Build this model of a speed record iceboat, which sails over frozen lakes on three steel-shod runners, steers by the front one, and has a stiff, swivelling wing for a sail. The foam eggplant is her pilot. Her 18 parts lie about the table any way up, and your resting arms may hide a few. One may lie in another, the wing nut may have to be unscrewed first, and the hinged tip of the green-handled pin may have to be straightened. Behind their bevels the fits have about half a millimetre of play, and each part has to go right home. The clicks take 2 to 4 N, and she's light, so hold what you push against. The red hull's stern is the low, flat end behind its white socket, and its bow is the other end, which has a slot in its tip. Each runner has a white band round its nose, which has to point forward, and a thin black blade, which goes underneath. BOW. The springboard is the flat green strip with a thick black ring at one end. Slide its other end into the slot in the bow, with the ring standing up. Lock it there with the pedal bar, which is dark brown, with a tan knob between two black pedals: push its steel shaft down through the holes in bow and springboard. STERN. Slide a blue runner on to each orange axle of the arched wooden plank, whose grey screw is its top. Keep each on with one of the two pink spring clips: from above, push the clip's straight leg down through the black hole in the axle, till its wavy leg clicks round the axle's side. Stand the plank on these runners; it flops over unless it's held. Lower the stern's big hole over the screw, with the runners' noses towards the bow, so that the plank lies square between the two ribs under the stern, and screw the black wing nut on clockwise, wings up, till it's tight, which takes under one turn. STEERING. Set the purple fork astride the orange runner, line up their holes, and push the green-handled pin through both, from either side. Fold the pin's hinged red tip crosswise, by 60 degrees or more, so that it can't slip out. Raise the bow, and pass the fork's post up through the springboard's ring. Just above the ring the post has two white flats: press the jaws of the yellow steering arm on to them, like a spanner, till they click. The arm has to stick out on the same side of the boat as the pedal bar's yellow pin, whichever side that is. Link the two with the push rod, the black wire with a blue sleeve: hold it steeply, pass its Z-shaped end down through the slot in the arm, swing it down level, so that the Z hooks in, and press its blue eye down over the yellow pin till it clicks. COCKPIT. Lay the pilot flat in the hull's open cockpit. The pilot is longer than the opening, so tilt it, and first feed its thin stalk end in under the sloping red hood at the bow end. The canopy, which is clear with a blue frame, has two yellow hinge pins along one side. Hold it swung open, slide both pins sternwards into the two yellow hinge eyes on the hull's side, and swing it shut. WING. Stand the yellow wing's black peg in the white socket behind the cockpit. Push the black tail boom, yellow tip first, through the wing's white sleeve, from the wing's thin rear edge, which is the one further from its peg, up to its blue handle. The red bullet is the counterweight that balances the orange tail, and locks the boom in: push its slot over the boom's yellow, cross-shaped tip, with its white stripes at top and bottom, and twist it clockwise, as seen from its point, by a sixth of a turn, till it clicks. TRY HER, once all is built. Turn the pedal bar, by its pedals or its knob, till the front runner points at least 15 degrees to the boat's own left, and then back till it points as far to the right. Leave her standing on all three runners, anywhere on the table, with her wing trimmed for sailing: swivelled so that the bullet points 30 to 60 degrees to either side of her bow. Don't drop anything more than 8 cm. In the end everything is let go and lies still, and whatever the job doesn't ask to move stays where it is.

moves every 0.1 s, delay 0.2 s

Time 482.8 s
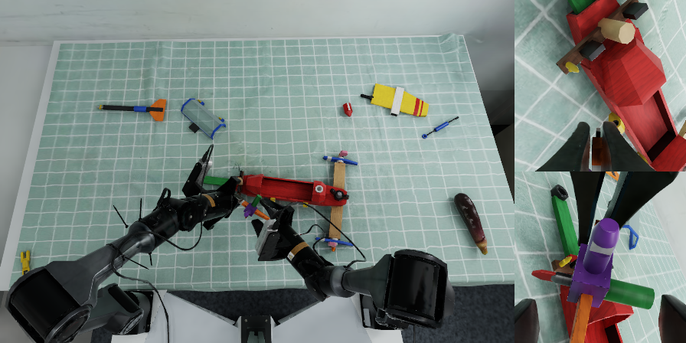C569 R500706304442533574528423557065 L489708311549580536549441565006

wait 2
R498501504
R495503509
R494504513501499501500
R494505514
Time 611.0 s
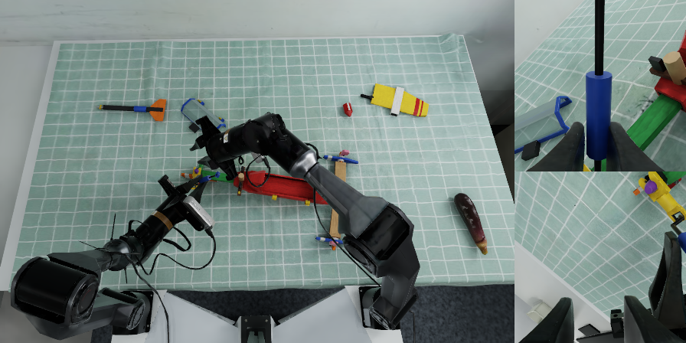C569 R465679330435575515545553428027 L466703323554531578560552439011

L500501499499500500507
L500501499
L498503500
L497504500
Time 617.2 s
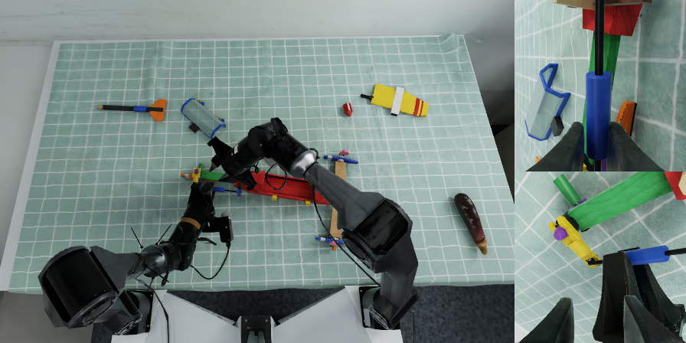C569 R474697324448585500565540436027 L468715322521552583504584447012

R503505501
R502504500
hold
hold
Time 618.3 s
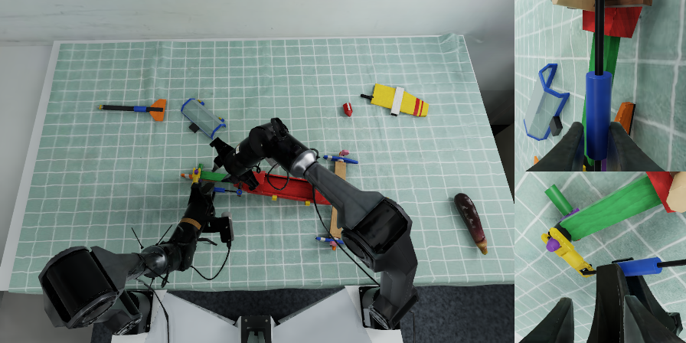C569 R476699325450586500566539436027 L469715322521551583505584447012

hold
hold
hold
hold
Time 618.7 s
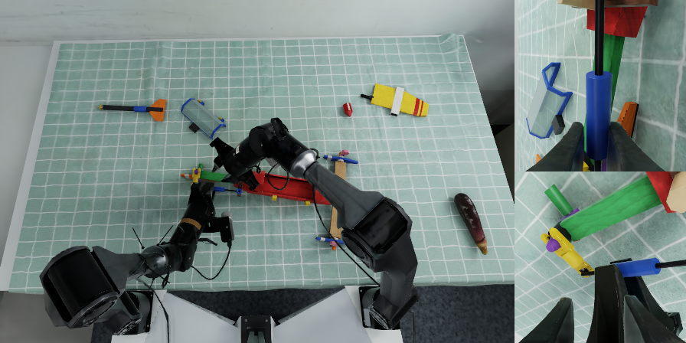C569 R476699325450586500566539436027 L469714322520551584505585447012

hold
hold
L499500500500500502490
L499501500500500504490
L499502500501500506490
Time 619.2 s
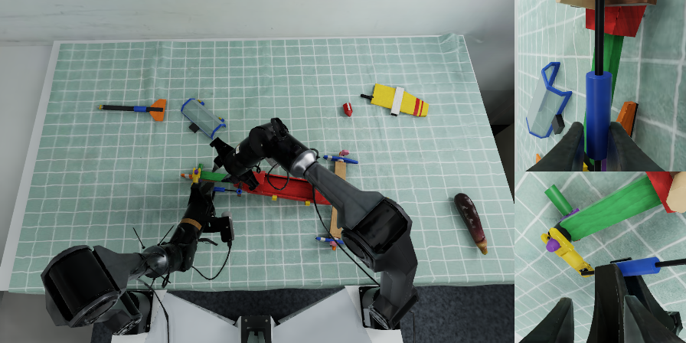C569 R476699325450586500566539436027 L468715322520551584505585447012

L500502500501500507490
L501502500501500508490
L501502501501500508490
L500502501501500509490
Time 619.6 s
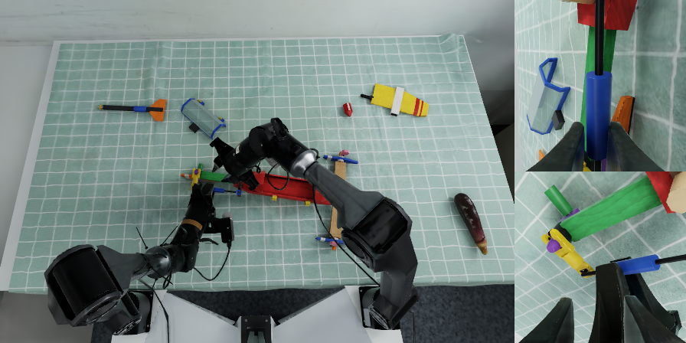C569 R476699325450586500566539436027 L468715322516552584500585448012

L500502500501501509490
L500503500501501508490
L500503500501501508490
L501501500501500505490
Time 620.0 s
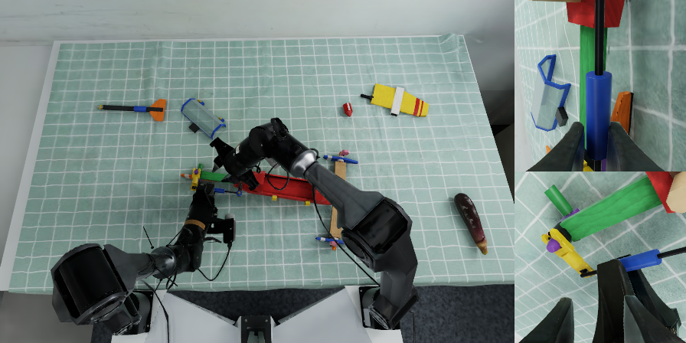C569 R476699325450586500566539436027 L468716322512552585493586449012

L500502500500501504490
L500503499
L500504499
L500504499
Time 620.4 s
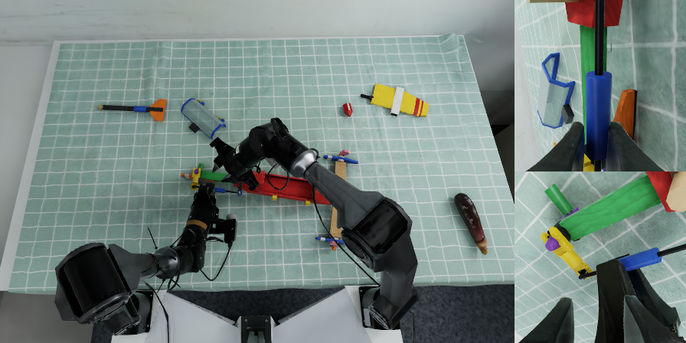C569 R476699325450586500566539436027 L468715322510550586491586450012

L500504499
L500503499
L500503499
L500503499
L500503499
L499503499
L500503499
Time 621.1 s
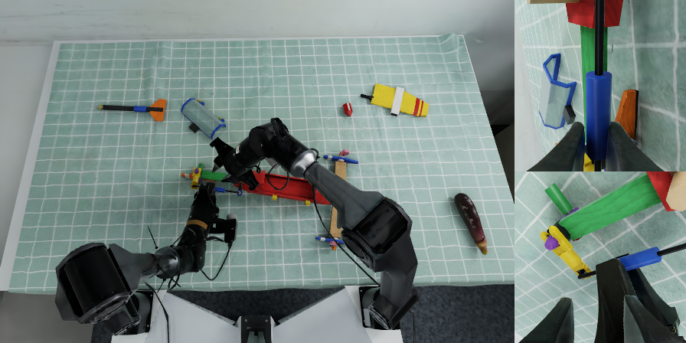C569 R476699325450586500566539436027 L468715322510550586490586451011

L500503498
L499502499
L499500500
L499500500499500501517
L499500499499500501517
L499498500500500500512
L499492503503498497500
L499491504503497496500
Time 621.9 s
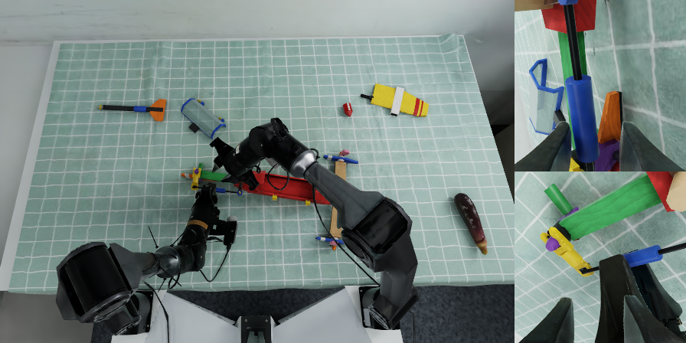C569 R476699325450586500566539436027 L468718321510554583484583447027

L499492504503497496500
L499492503503498497500
L500493503503499498500
L500495502
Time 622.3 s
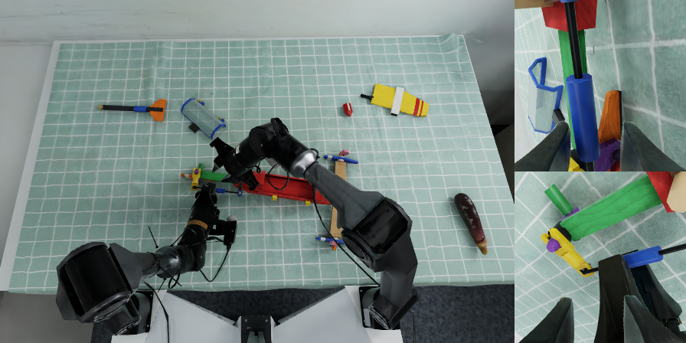C569 R476699325450586500566539436027 L468717322509553584486584448027

L500496501
L500498500
hold
hold
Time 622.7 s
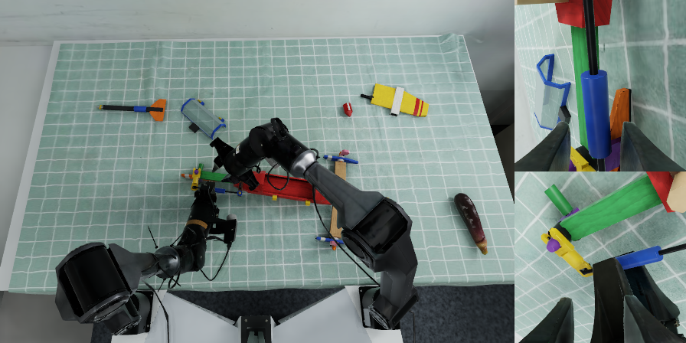C569 R476699325450586500566539436027 L468716322509552585487585449027

hold
R510500509502499498507 L498499498
R520500517505498497507 L496498496
R530500523507497495511 L493496492
R535499526508496495508 L490495489
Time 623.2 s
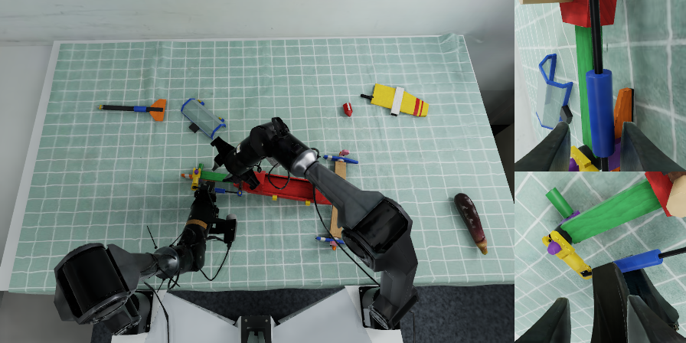C569 R477699326450587501566539436032 L468716322510552585488586450027

R537499525508496494500 L489494487
R527497517506497496500 L492497490
R527495515506496496508 L494499492
R530495516506496495508 L495500492
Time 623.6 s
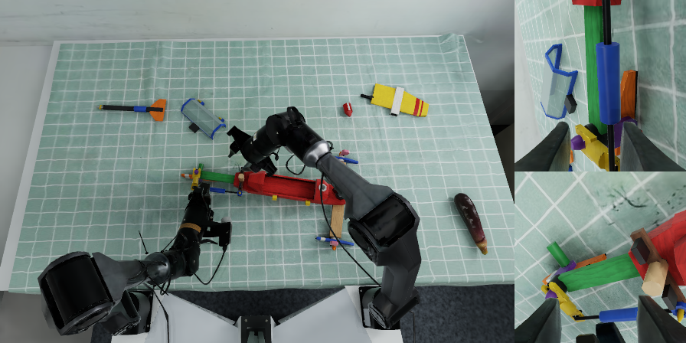C569 R489701336456590507571539442041 L464712319509551586489586450027

R536495519507496494500 L496500491
R528495514505497496500 L497501492
R529496513505496496506 L498503495
R533496513505496495506 L500503496
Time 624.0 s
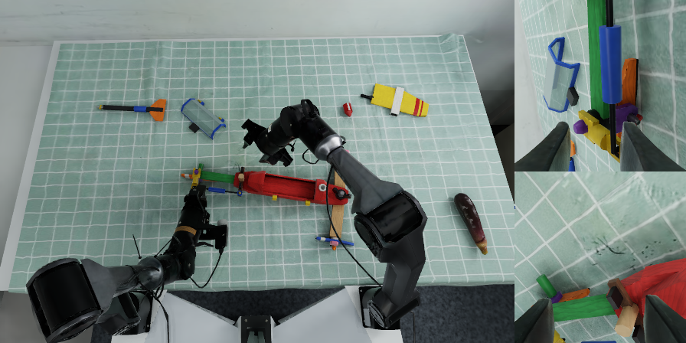C569 R500701342461591510575538447049 L463711318509550586489586451027

R538497515506495493500 L501504497
R530496511505496495500 L501504497
R530496510505496495500 L501504497
R533496510505496494500 L501503497
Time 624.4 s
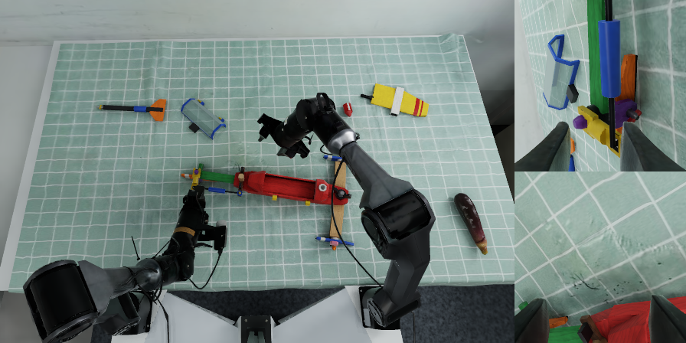C569 R509702347465593512579536451054 L462711317509550586489586451027

R540496511505495493500 L501503498
R531496509504496495500 L500502499
R531496507504496495500
R534497506504496494500
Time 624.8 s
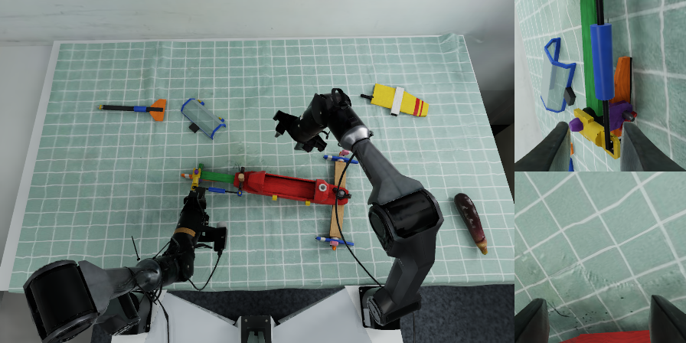C569 R520703351470594515583533456054 L463712317510551585488586450027

R540497507504495492500
R531496506503496494500
R532496504503496494500
R535496503503495494500
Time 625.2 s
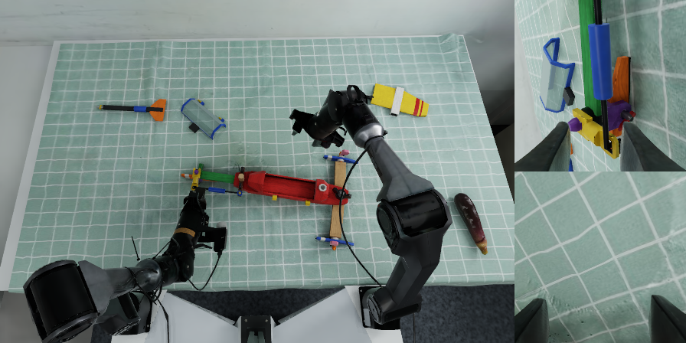C569 R533704354477596517588528461054 L463712317510551585488586450027

R541497503503495493500
R532496502502496494500
R532496501502496494500
R535497499502495493500
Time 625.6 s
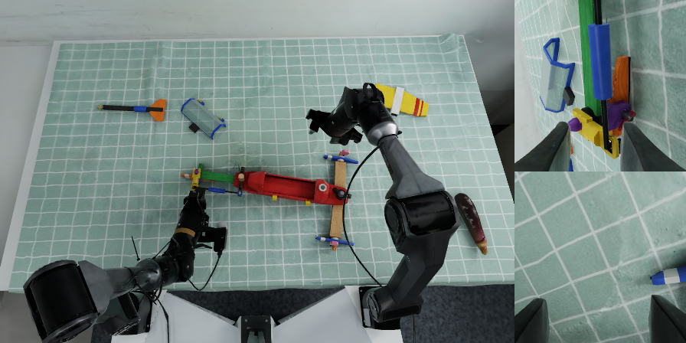C569 R545705355483597517591522465054 L463712317509551585488586450027

R542498499502495492500
R532497499501496494500
R532496498501496494500
R535497496500495494500
